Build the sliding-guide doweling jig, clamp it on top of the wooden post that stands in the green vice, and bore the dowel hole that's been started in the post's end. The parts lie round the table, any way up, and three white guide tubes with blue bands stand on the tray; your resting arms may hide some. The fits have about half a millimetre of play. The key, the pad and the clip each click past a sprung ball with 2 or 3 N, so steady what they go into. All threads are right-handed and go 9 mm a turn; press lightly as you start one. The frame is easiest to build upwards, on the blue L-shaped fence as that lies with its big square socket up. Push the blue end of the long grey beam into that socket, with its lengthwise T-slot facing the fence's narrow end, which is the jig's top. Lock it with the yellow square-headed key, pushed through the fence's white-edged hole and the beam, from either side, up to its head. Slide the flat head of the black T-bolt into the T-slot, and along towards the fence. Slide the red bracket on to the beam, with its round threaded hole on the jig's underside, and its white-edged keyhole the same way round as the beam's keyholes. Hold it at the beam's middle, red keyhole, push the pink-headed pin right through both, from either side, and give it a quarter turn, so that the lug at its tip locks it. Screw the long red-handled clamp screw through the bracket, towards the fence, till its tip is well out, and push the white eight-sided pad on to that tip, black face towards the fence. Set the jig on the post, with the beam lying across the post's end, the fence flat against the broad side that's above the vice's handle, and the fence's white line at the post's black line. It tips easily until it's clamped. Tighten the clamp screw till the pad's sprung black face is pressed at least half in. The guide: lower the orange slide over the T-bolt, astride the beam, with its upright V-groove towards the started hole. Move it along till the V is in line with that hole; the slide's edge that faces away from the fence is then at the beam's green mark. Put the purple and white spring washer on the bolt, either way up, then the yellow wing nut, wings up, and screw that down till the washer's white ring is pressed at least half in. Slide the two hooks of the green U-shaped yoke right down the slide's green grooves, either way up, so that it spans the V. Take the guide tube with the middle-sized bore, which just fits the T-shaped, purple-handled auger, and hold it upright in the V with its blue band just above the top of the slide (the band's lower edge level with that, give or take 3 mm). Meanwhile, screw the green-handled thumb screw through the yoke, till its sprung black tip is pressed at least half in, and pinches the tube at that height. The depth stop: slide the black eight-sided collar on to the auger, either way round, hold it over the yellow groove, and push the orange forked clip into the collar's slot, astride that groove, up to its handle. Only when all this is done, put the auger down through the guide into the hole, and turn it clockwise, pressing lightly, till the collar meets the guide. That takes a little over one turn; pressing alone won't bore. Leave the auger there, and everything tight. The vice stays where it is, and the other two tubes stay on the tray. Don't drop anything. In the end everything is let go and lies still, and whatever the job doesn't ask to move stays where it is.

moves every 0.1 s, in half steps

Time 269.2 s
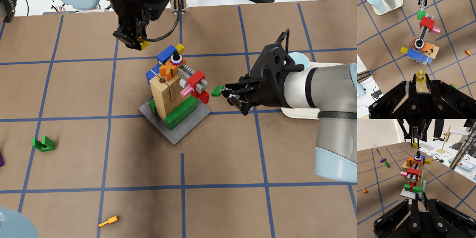C565 R526649336436566538552501585017 L474634363502600497467498406028

L680434424497246507490
L655452433498282504490
L631464444498318504490
L606472454498354504490
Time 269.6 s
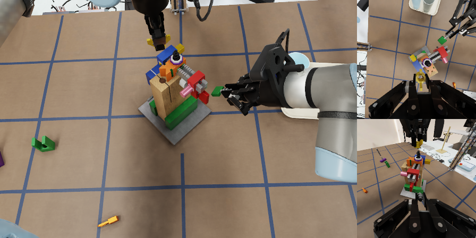C565 R526649336436566538552501585017 L487629358502600498529498404028

L579480464499390503490
L554486473499426503490
L531490485500458500490
L516494492500480500490
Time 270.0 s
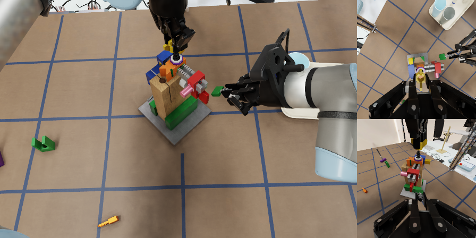C565 R526649336436566538552501585017 L494628354502600498562498422028

L507494496500490500490
L505494497
L503496498
L502496499
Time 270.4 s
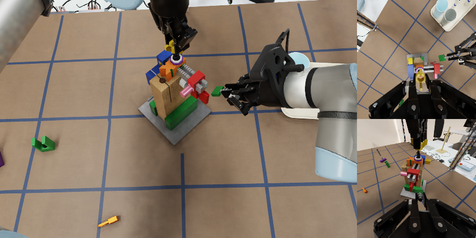C565 R526649336436566538552501585017 L495628354502600498564498423028

L502496499
L502496499
L502496499
L502496499
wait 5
L498502501
hold
L498506501
L498508501
L498508501
L497508499
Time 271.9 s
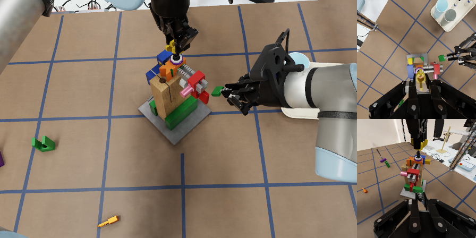C565 R526649336436566538552501585017 L495628354502600498564498424028

L497508499
L497510499
L496510501
L496508501
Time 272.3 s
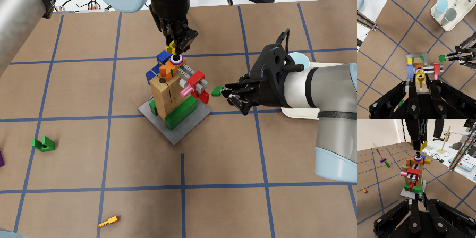C565 R526649336436566538552501585017 L495629354502600498564498424028

L496508501
L497508499
L497508499
L498508501
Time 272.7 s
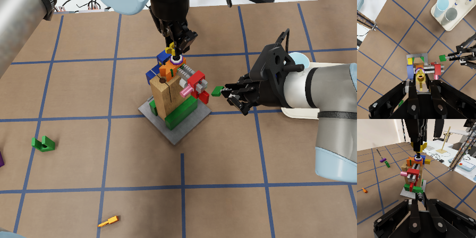C565 R526649336436566538552501585017 L495630354502600498564498424028

L498508501
L498508501
L498508501
L497510499
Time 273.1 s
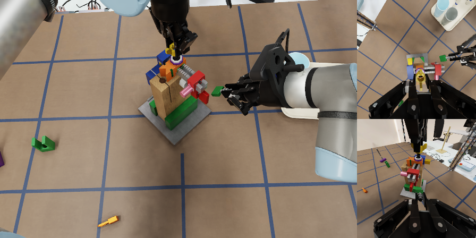C565 R526649336436566538552501585017 L495631354502600498564498424028

L497510499
L497510499
L498510501
L498508501
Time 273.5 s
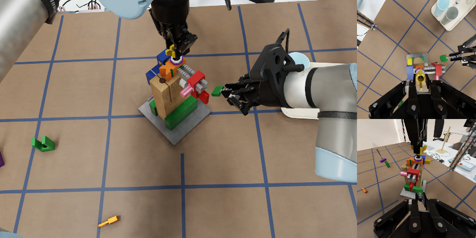C565 R526649336436566538552501585017 L495632354502600498564498424028

L498508501
L499508498
L499510498
L499510498
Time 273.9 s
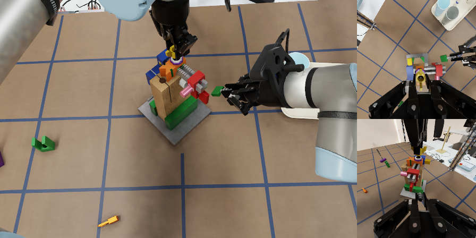C565 R526649336436566538552501585017 L495633354502600498564498424028

L499508498
L498508501
L498508501
L498508501
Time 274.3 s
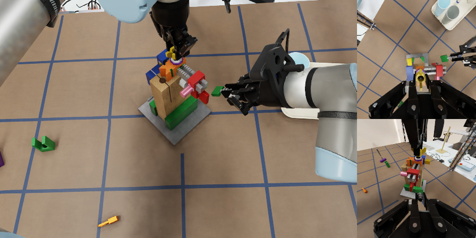C565 R526649336436566538552501585017 L495633354502600498564498424028

L498510501
L500510500
L499510498
L499510498
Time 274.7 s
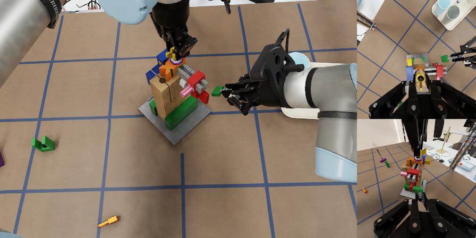C565 R526649336436566538552501585017 L495634354502600499564498424028

L500500500
hold
L500498500
L500496500
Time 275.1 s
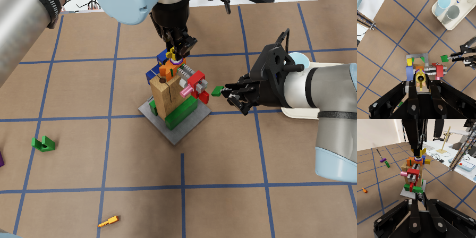C565 R526649336436566538552501585017 L495634354502600499564498424028

hold
hold
hold
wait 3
L500502500502520499490
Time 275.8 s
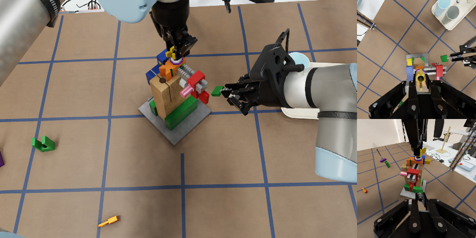C565 R526649336436566538552501585017 L495633354502600498564498423028

L500502500502542499490
L500502500502584499490
L500504500503620498490
L500502500503650498490
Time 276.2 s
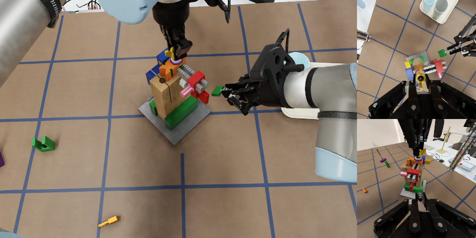C565 R526649336436566538552501585017 L495634354502600499539498408028

L500502500503668498490
L500500500503678498490
L500500500503684498490
L500500500502688496490
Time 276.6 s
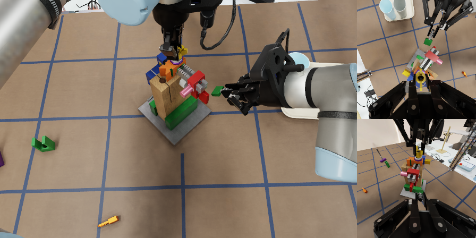C565 R526649336436566538552501585017 L495634354502600498471499404028

L500500500502694496490
L500500500502698496490
L500502500502702496490
L500502500504708495490
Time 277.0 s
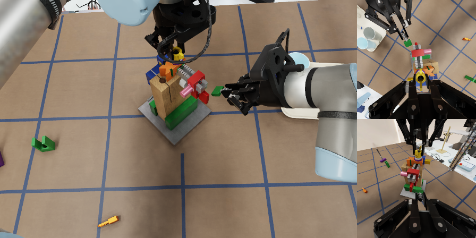C565 R526649336436566538552501585017 L495634354502600498416500446028

L500502500504712495490
L500504500504716495490
L500502500505722497490
L500502500505726497490
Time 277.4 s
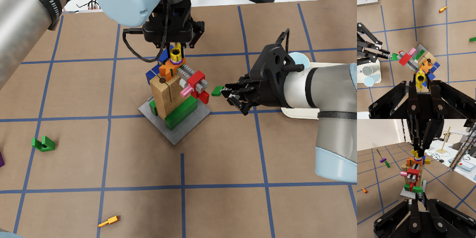C565 R526649336436566538552501585017 L495635354502600498401502514028

L501502497505730497490
L501502497505736497490
L501502497505740497490
L501502497504744495490
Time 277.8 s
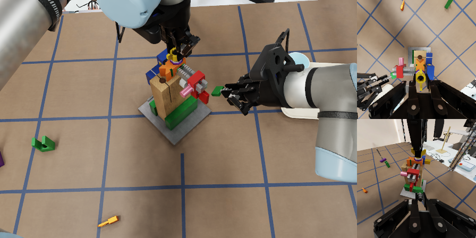C565 R526649336436566538552501585017 L495635354501600498434502575028

L501502497504748495490
L501502497504754495490
L501502497504758495490
L499502498504762495490
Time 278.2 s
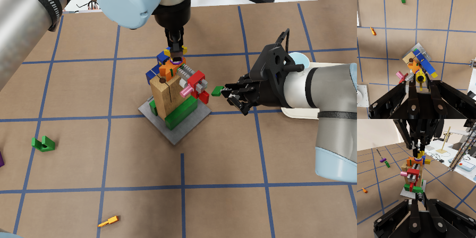C565 R526649336436566538552501585017 L495635354501600498500502600028

L498502497505768497490
L499502498505772497490
L497504499505776497490
L497504499505780497490
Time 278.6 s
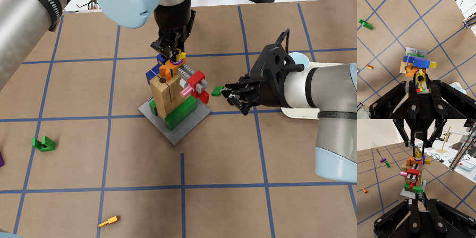C565 R526649336436566538552501585017 L495635354501600499565500576028

L499504498505786497490
L499504498505780497490
L499504498505776497490
L499504498503748498490
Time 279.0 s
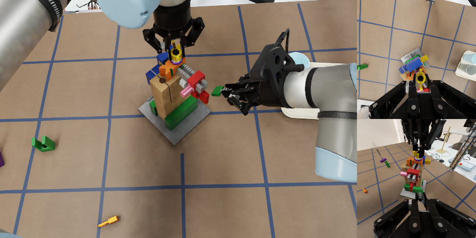C565 R526649336436566538552501585017 L495635354501600499599499515028

L499504498503722498490
L499504498503682498490
L499502498502640499490
L499502498502600499490
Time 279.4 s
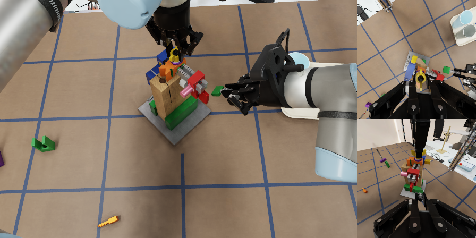C565 R526649336436566538552501585017 L495636354502600499586498450028

L499502498500560500490
L499502498500532500490
L500500500500516500490
L500500500500508500490
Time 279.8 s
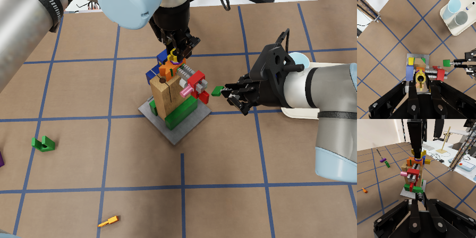C565 R526649336436566538552501585017 L495636354502600499575498434028

hold
hold
hold
L500502500500520500490
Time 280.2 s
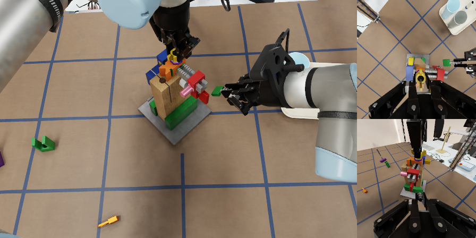C565 R526649336436566538552501585017 L495636354502600499574498433028

L500502500500540500490
L500502500502582499490
L500502500502616499490
L500502500502646499490
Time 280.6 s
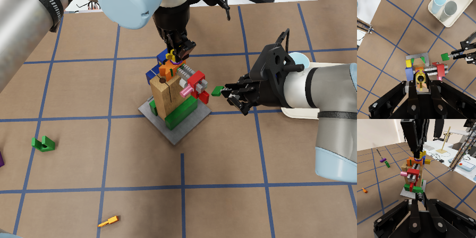C565 R526649336436566538552501585017 L495636354501600499552498415028

L500504500503664498490
L500504500503676498490
L500504500503682498490
L500502500503686498490
